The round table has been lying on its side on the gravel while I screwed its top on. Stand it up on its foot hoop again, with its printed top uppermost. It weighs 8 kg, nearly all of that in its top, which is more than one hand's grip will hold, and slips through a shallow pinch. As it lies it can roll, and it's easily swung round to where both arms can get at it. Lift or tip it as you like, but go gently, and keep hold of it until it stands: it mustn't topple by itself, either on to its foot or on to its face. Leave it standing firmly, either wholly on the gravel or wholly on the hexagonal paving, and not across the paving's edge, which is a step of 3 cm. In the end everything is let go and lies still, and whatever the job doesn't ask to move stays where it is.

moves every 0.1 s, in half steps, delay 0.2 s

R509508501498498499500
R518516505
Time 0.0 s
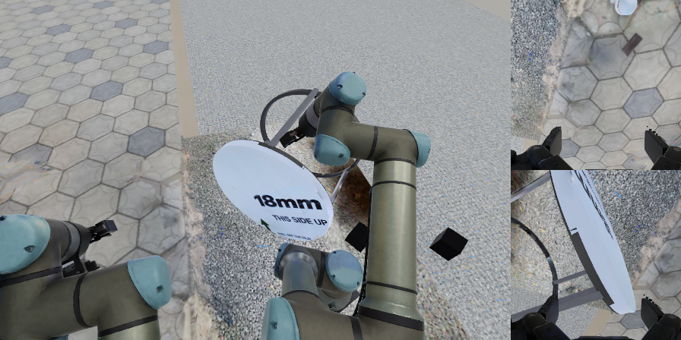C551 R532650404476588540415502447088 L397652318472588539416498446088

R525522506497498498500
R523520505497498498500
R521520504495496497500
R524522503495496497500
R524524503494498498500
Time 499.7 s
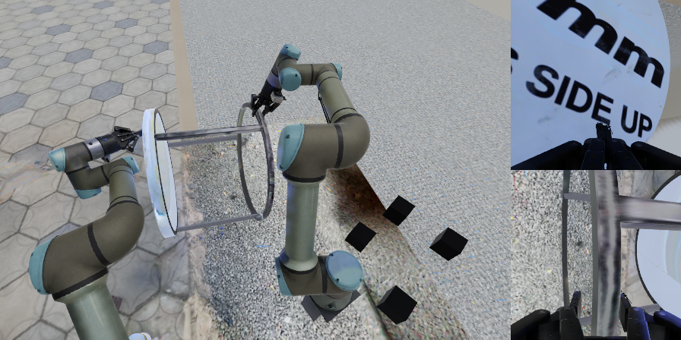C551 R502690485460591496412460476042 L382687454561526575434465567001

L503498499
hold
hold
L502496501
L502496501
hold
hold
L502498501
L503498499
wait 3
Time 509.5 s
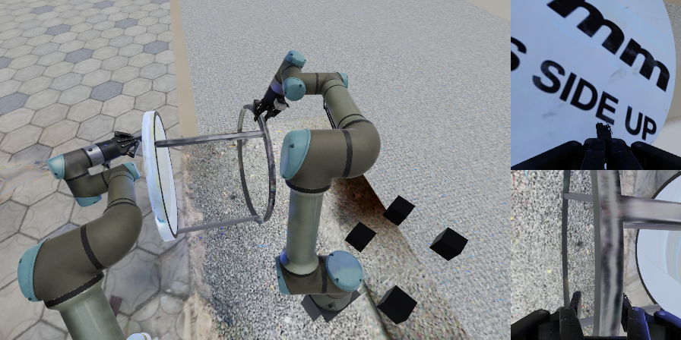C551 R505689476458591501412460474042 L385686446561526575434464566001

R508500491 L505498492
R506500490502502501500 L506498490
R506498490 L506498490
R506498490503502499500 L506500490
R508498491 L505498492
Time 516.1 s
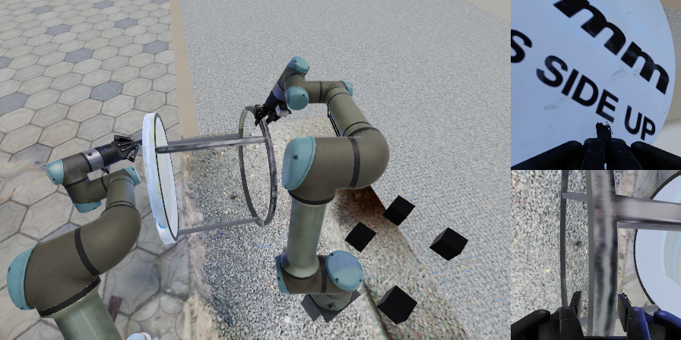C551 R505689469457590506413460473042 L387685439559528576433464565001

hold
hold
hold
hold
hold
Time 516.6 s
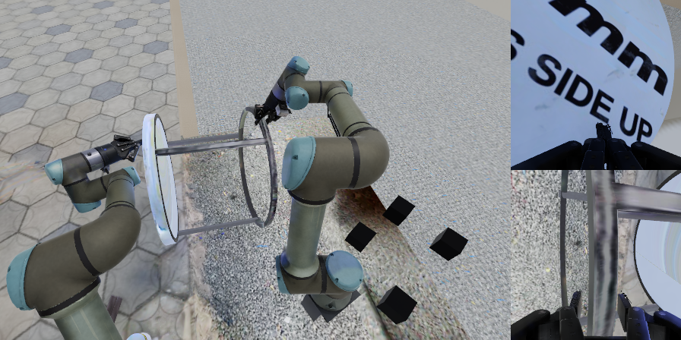C551 R505689469457590506413460473042 L387684439559528576434464565001

hold
hold
hold
hold
hold
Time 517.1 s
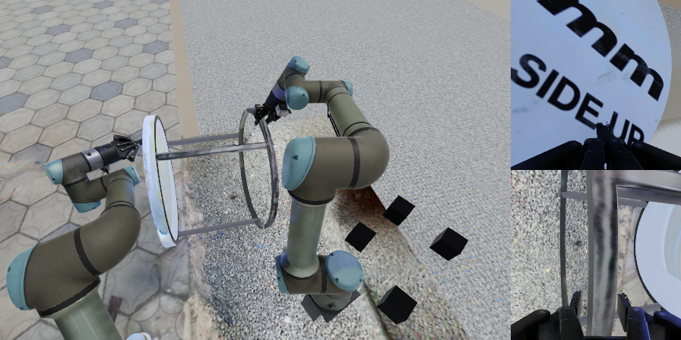C551 R505689469457590506413460473042 L387684439559528576434464565001

hold
hold
hold
hold
hold
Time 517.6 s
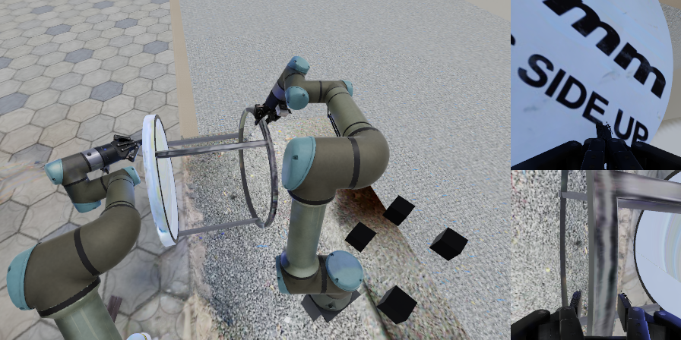C551 R505689469457590506413460473042 L387685439559528576434464565001

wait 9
R502502501
hold
hold
hold
R503502502
R503502502
R502502501 L500498500
R502502501
L502498501
R502504501 L502498501
L502498501
L502498501
R503504499 L503500499
R503504499
hold
hold
hold
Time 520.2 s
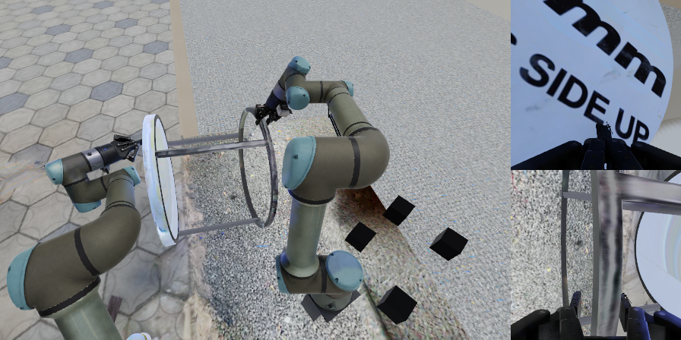C551 R506689470457590506413460472042 L387684439559528576434464565001

R502502501
hold
hold
hold
hold
R502500501
L503498499
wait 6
R502500501
L503498499
L503498499
R502502501 L504496500
L504496500
L504496500
L504496500
R503502499 L504496500
L504496500
R504502500 L504496500
R504502500 L504496500
R504502500 L504496500
R504502500 L504496500
R504502500 L504496500
R504502500 L504496500
R504502500 L504496500
R504502500 L504496500
R504502500 L504496500
R504502500 L504496500
R504502500 L504496500
R504502500 L506496502
R504504500 L506496502
R504504500 L507494500
R504504500 L507494500
R506504499 L507494500
R506504499 L507494500
R506504499 L507494500
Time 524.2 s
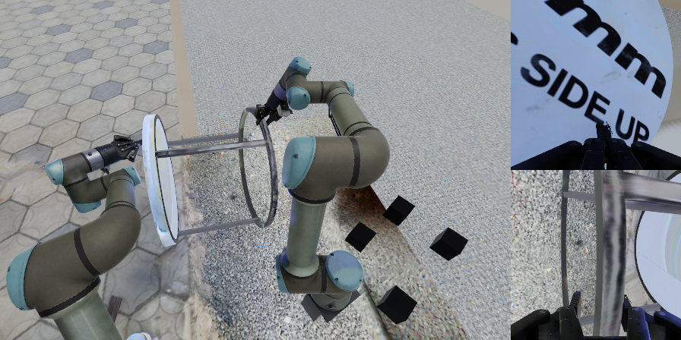C551 R507689470456590506413460472042 L387685439559528576433464565001

R506504499 L507494500
R506504499 L507494500
R506504499 L507494500
R506504499 L507494500
R504504500 L506494502
R504504500 L506494502
R504504500 L506494502
R507504500 L507494500
R507506500 L509494501
R509506501499500502500 L511492502
R512506503 L512490503
R517506503 L517486503
R521506504 L521484504
R524508503500500500500 L526482504501502503500
R526508504 L527480505
R529510506498500503500 L532478506
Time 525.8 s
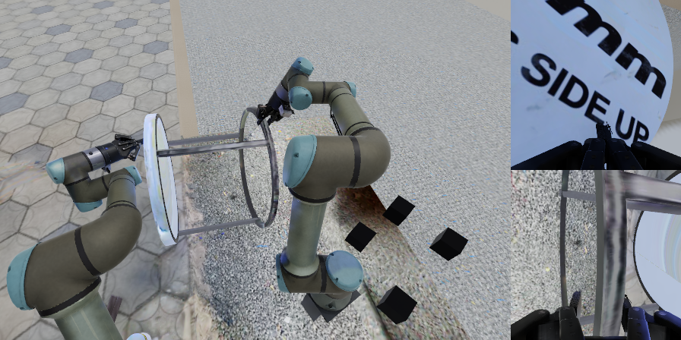C551 R508690470455589506414458472043 L389683440559528576433464565001

R531510508 L533476507501502503500
R525508506 L527482505
R525508506499502502500 L526482507
R526508504 L529480506501502503500
R529510506 L531480508
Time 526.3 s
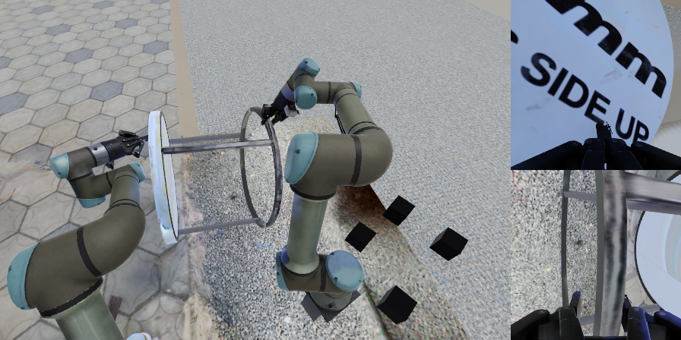C551 R512690471453588505415456472043 L393680441558530576434463565001

R527510505499500502500 L530480505
R527510505 L532480506501502503500
R529510506498500503500 L533478507
R529510506 L533480507
R529510506498502503500 L533480507499500502500
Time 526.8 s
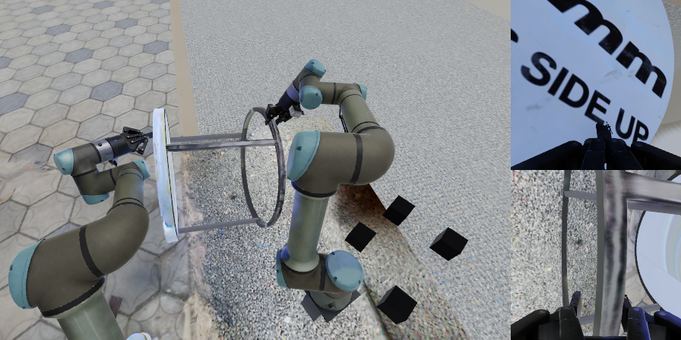C551 R518691473450586505416453472043 L399677442558532575435462566001

R529510506 L533480507
R529510506498502503500 L533480507501502503500
R529512506 L533480507501502503500
R529512506 L533480507
R529512506499500502500 L533482507
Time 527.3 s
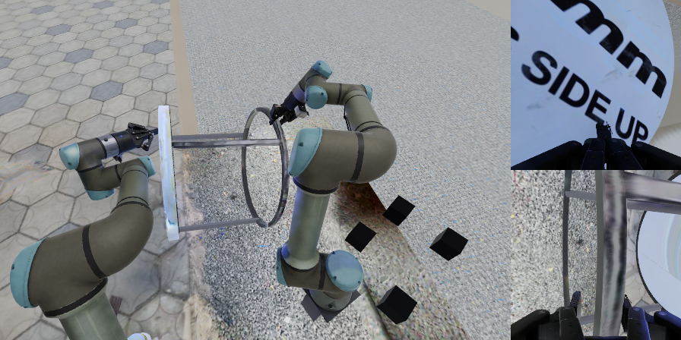C551 R523693474448585504417451473043 L404674444557533575436461566001

R530512505 L535482508501502503500
R530512505498500503500 L536482506
R529512506 L533482507
R529514506498500503500 L535482505499502502500
R529514506 L533484507
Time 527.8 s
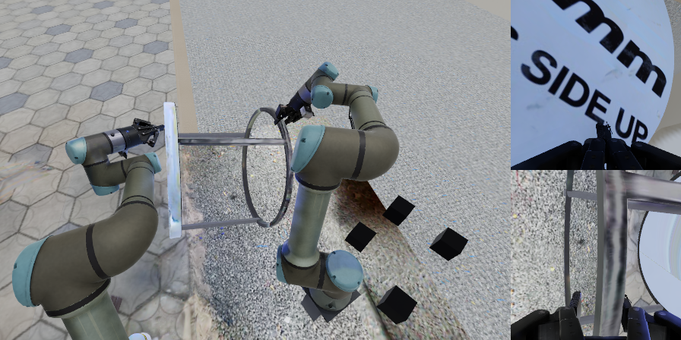C551 R527694475446584504419448473043 L410671445556534575436460566001

R529514506496500502500 L535484508500502504500
R527514505496500502500 L533484507
R529514506 L533486507
R500500500500500500500 L500500500500500500500
R500500500 L500500500500500500500
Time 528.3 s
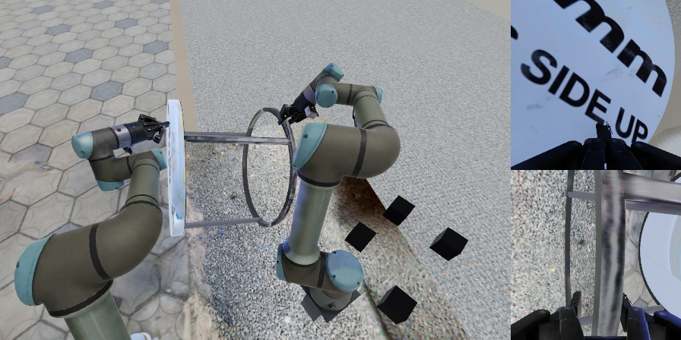C551 R529695476444583503420446473042 L412669446554536576436459565000

R503500499 L502496497
R503502499 L501498498
R507502500 L497494493
R498500499 L490498494
R498498499 L487502494
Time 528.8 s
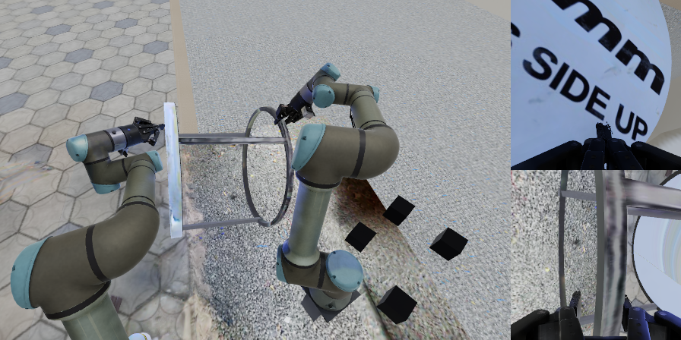C551 R526694475443582502421446473043 L409670445554537576436459565001

R498498499 L494500498
R490496496 L495500497
R489496495 L500496500
R481496493 L500498500
R483498494 L495496497
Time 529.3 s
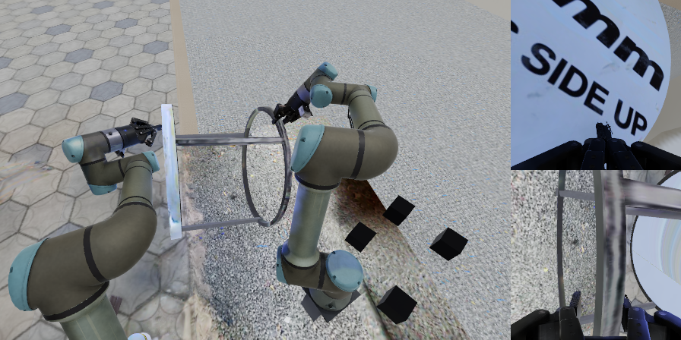C551 R523693475444583503420447473042 L406671444554537576436459565001

R490498496 L496492495
R497500498 L504488498503506499500
L508486498503506499500
R504502498 L509492501
R511502502 L518484502503506499500
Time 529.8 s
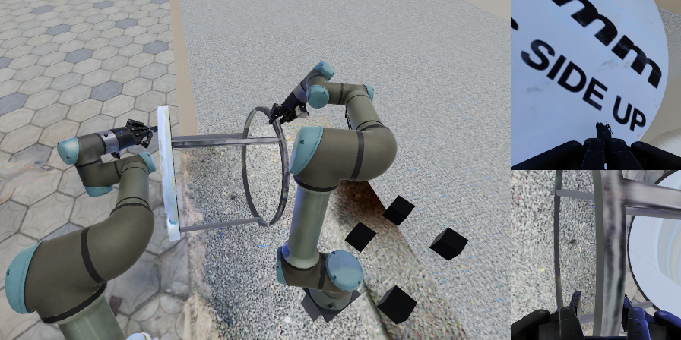C551 R519692474444582503420446473043 L402672443552538576435460564001

R509502501 L517486503503506499500
R507502500 L511496502
R504502500 L509496501
R504502500 L509496501
R504502500 L509496501
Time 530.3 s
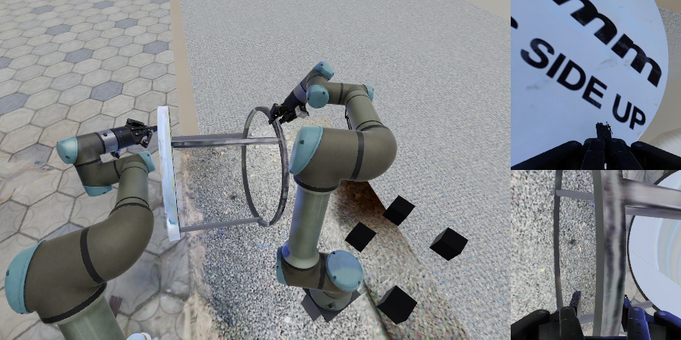C551 R520692474444583503420447473043 L403671443554537576436459565001

R504502500 L509496501
R504502500 L509496501
R504502500 L509496501
R504502500 L509496501
R504502500 L509496501
R504502500 L509496501
R507502500 L509496501
R507502500 L511494502
R509502501 L511494502
R511504502499500502500 L512494503
R511504502 L514492504
R514504504 L517492503
R515504502 L517490503
R518506505 L521488504501502503500
R518506505500502500500 L523488505
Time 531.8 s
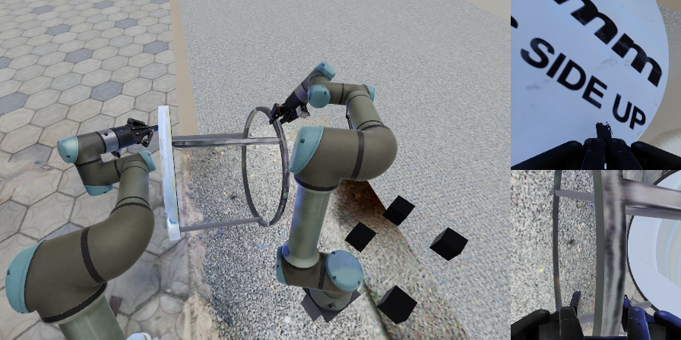C551 R521692474443582502421445473043 L405670444554537576436459565001

R521508504 L526486504
R521508504499502502500 L527486505
R523508505499500502500 L529486506501502503500
R523510505 L529486506
R523510505499500502500 L528486504
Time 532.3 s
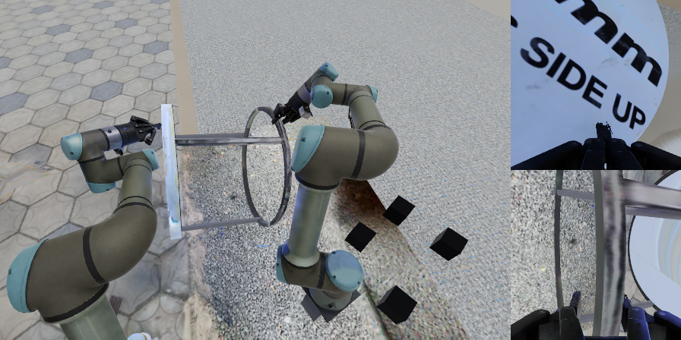C551 R524693475442581503421444474043 L408668445553538576437458565001

R523510505 L528486504499502502500
R523510505498500503500 L530486505
R523510505 L529488506
R524510503 L529488506501502503500
R524510503499502502500 L527488505
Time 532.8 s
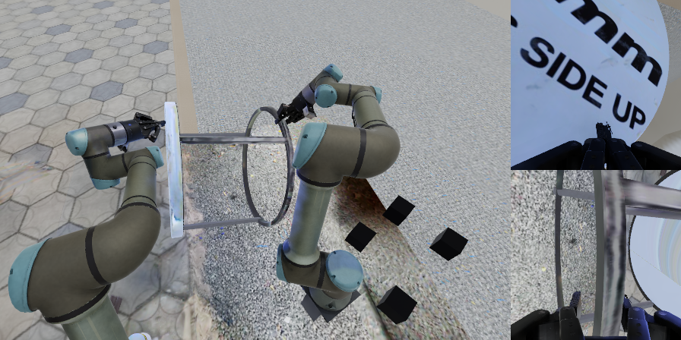C551 R528694476439580502423442473043 L412666446553539575438457566001

R524512503 L530488505
R523512505 L530488505499500502500
R523512505499500502500 L527488505
R521512504 L527490505
R522512502 L527490505499502502500
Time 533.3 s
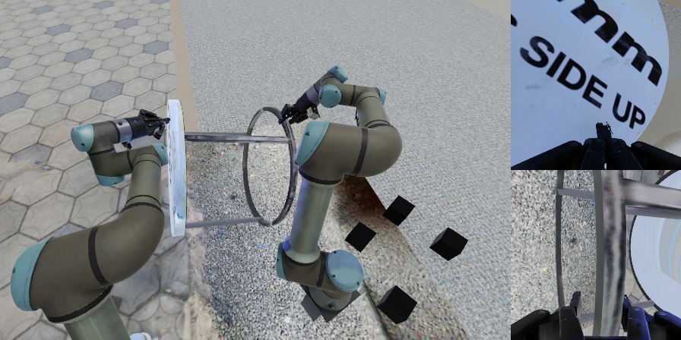C551 R532695477438578502424440474043 L417663447551541575439456566001

R524512503497500501500 L527490505
R524512503 L529490506
R523512505498500503500 L529490506499502502500
R521514504 L527490505
R521514504 L527490505500502504500
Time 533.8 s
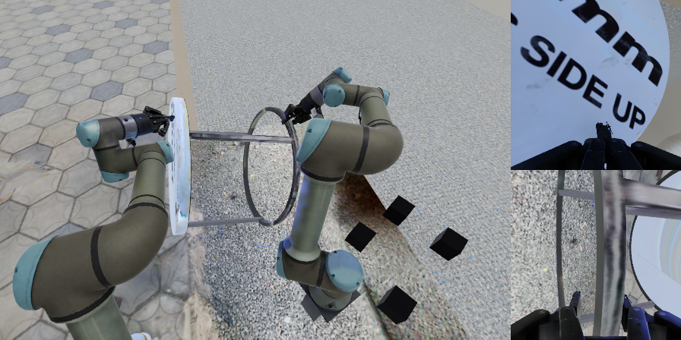C551 R536696478436577501425439474043 L422661448551542575439456566001

R522514502497500501500 L527492505
R522514502 L529492506
R522514502496500502500 L529492506
R521514504 L527492505499502502500
R522514502 L527492505
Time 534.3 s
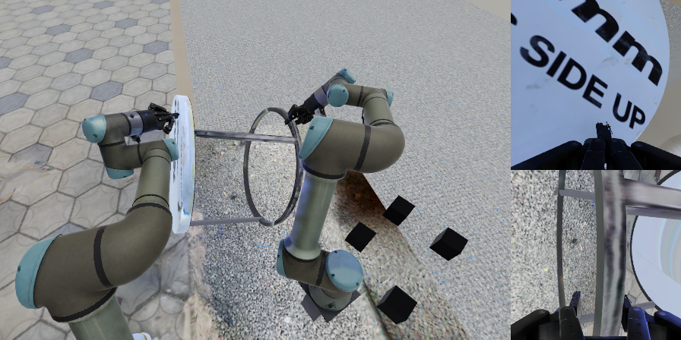C551 R539698479435576501427437475043 L426659450550543575440455566001

R522514502499500502500 L527492505498502503500
R522514502 L526492507
R521516504 L527494505
R515512502497500501500 L518496505
R516512501 L519496503499500502500
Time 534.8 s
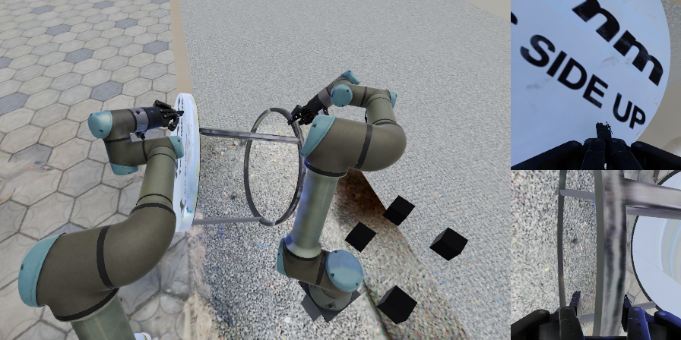C551 R543699480433575501428436475043 L431658451550544574441454567001

R514512500 L518496505
R518514502499500502500 L521496504
R516512501 L519498503
R513512501 L517498503
R514512500 L515498502499502502500
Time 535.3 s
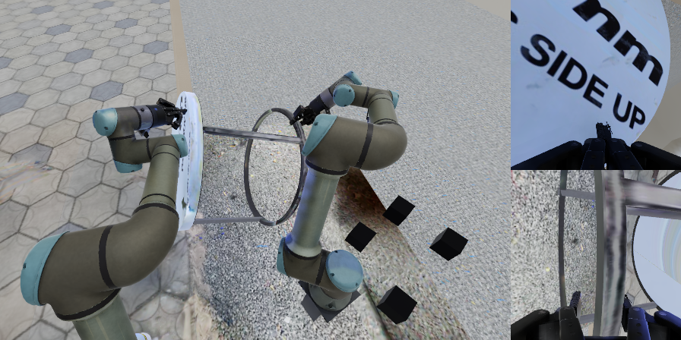C551 R545700481432573500429434475043 L434657452549545575442454567001

R512512500 L513500501
R513512499 L513500501
R512512500 L512500503
R512512500497500501500 L512500503
R512512500 L512500503
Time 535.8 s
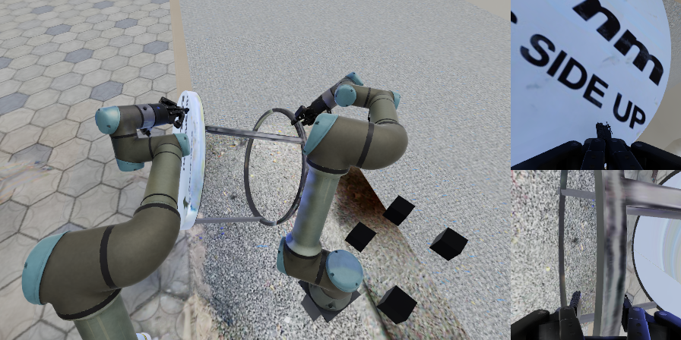C551 R546700481432573500429434475043 L436656452549545574442453567001

R508510498 L511500502
R508510498 L509500501499500502500
R508510498 L509500501
R510512499 L511500502
R510512499 L512500500
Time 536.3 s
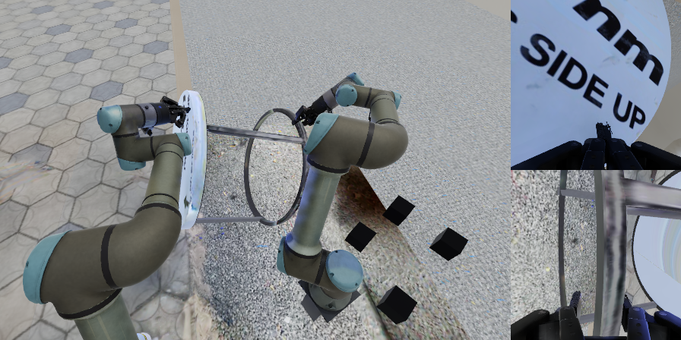C551 R547701481431573500430433475043 L436656452549546574442453567001

R510512499 L511500502
R510512499 L511500502
R508512498 L511500502
R509512496497500501500 L511500502
R509510496 L509500501
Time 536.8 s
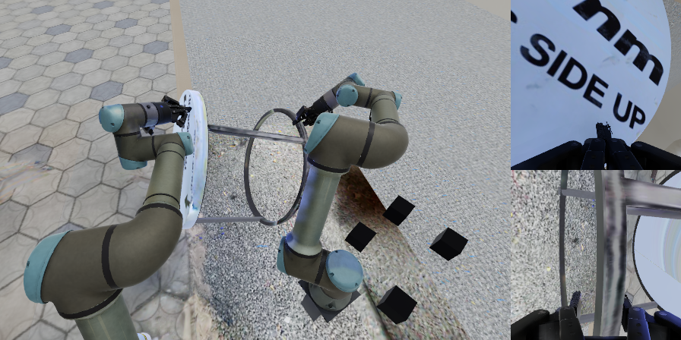C551 R548701482431573500430433475043 L438655453549546574442453567001

R508512498 L509500501
R507510500 L509500501
R508510498 L509500501
R508510498 L509500501499500502500
R508510498 L506502502
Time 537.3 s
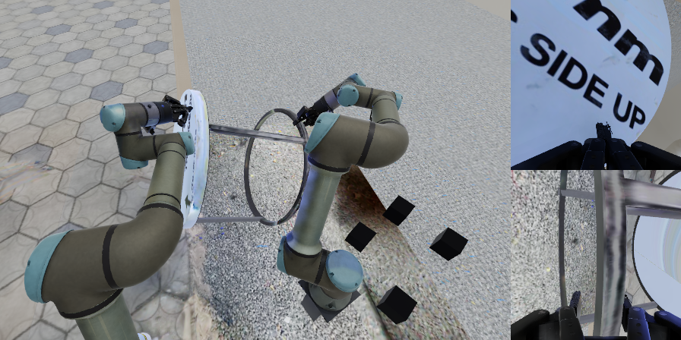C551 R548701482431572500430433476043 L439655453549546574442453567001

R507510497 L506502502
R506510499 L504502500
R506510499 L504502500
R506510499 L504502500
R507510497 L504502500
R507510497 L504502500
R507510497 L504502500
R507508497 L504502500
R507508497 L504502500
R507508497 L507500500
R506508499 L507500500
R508508498 L509500501
R508508498 L509498501
R508508498500502500500 L511498502
R508508498 L512498503500504500500
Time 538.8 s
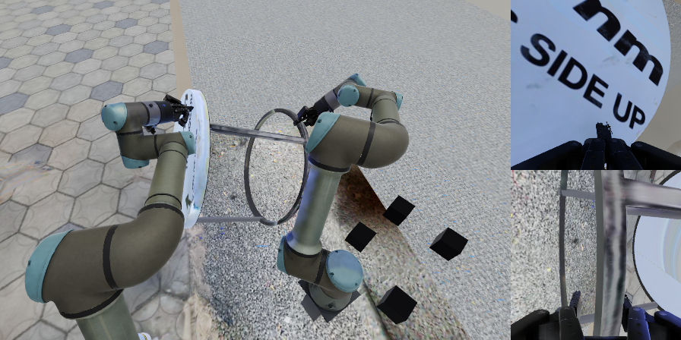C551 R549702482431572500430433476043 L439655453548547574443453567001

R511508498 L514496504
R512508496 L513496506
R514510497497502501500 L515496507
R517510496 L518496509499502502500
R517512496 L520496510
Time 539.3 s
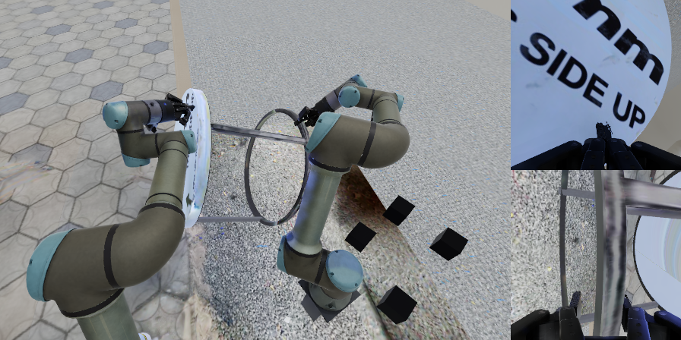C551 R551702482430572500430432477043 L441654454549547574444452567001

R518512495499502502500 L520498510499504502500
R518512495 L521498508
R518512495499504502500 L521498508499506502500
R517512496 L518498509
R518512495499504502500 L520498510
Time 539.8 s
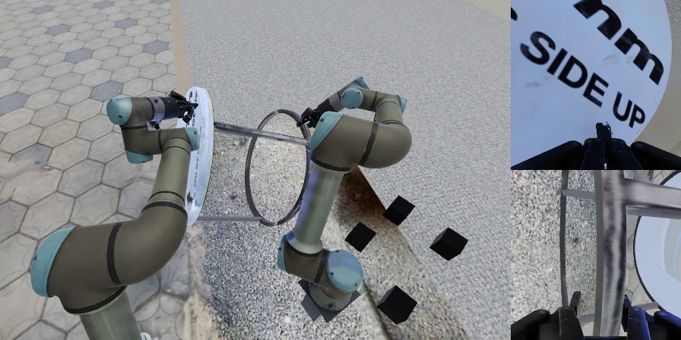C551 R553703481429570501431431478043 L444653456550548573445452569001

R518512495 L519498507
R518512495 L521498508500504500500
R517512496499502502500 L518498509
R518512495 L520498510499504502500
R518512495498504503500 L521498508
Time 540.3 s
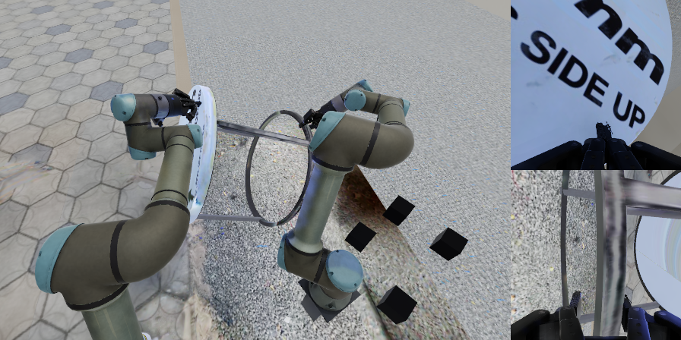C551 R556705481428569503432430479043 L448652457551548571447452570001

R518512495 L519498507499504502500
R515510495 L514500504
R512510496 L513500506
R513510494 L513500506
R513510494498502499500 L513500506
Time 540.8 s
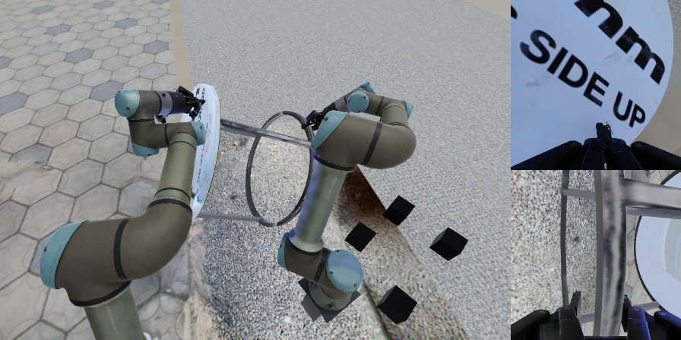C551 R558706480427568503433429481043 L450651458552549570449452571001

R513510494 L514500504499502502500
R512510496499502502500 L511500505
R512510496 L513500506
R509510496 L510502504
R509508496 L508502505500502500500
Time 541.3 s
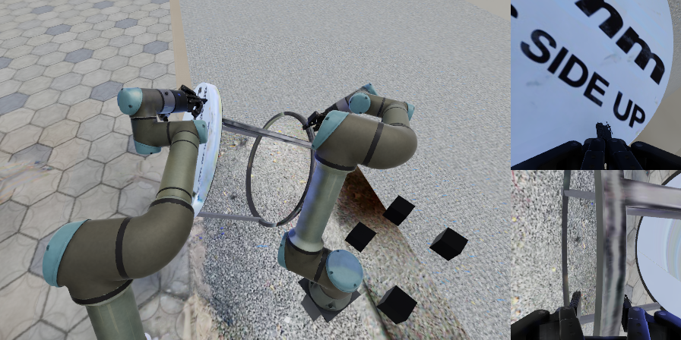C551 R560707480426567504433428481043 L453651459552549570450451571001

R509508496498502499500 L508502505
R510510495 L510502504
R510510495 L511502502
R508508495 L506502502
R508508495499502502500 L506502502499502502500
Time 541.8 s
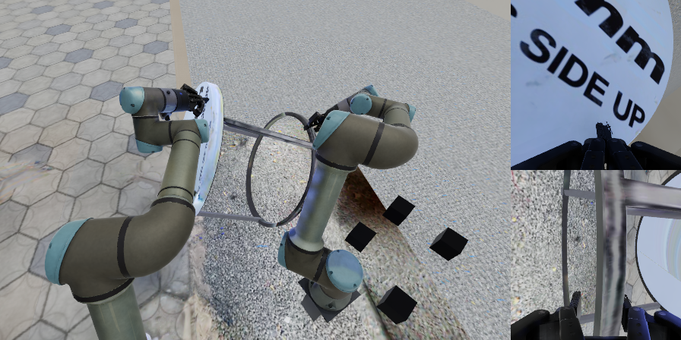C551 R561707479426567505433428482043 L454650460552549570450451572001

R508508495 L506502502
R509508496 L508502503
R509508496 L507502504
R508508495 L505502503
R508508495 L505502503
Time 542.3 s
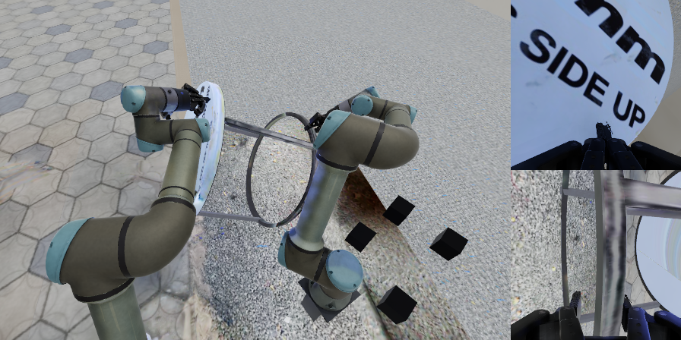C551 R562708479425566505434427483043 L455650460552550569451451572001

R508508495 L505502503
R509508496 L508502503
R509508496 L508502503500502500500
R509508496 L508502503
R508508495 L506502502
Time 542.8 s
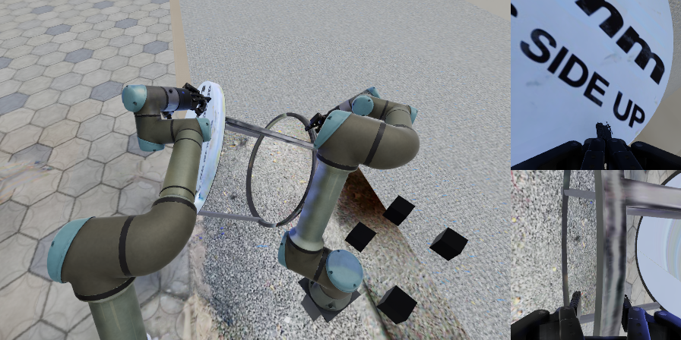C551 R563708479425566505434427483043 L456650461552550569451451572001

R507508497 L503502502
R507506497 L503502502
R505506496 L503504502
R505506496 L503504502
R505506496 L502502501
R504506498
R504506498
R504506498
R504506498
R504506498 L502504501
R504506498 L503502502
R505506496498502499500 L503502502
R505506496 L503502502
R507506497 L506502502
R507506497 L506502502
R507506497 L508502503499502502500
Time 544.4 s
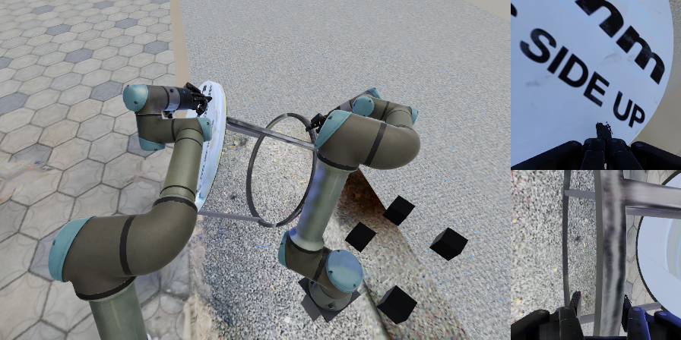C551 R563708479426567506434427484043 L457650461553550569452451572001

R508508495 L511502502
R510508495499502502500 L512500503
R512508496 L514500504
R512510496 L516500505500504500500
R513510494499502502500 L516500505
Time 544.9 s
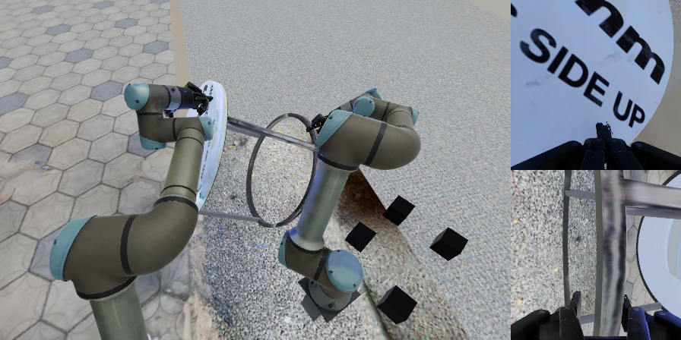C551 R564709478425566506434426484043 L458650461553550569453451573001

R514510492 L519500507
R515512491 L519500507499502502500
R514512492499502502500 L519500507499504502500
R517512492 L520500506
R516512493499504502500 L520500506
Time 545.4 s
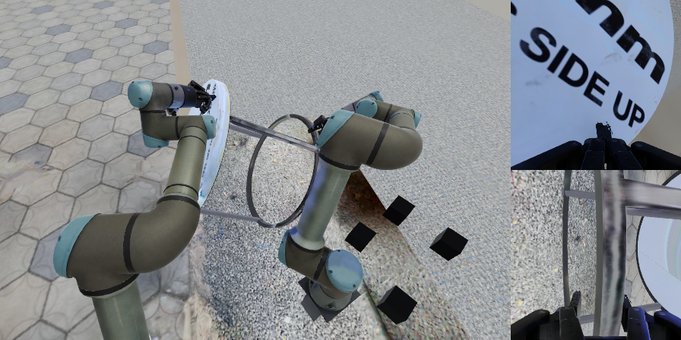C551 R567710477424565507435426485043 L461649463554551567454450574001

R515512491 L520500506499502502500
R515512491499504502500 L520500506499504502500
R515512491 L517500506
R514512492499504502500 L517500506
R514512492 L517500506500502500500
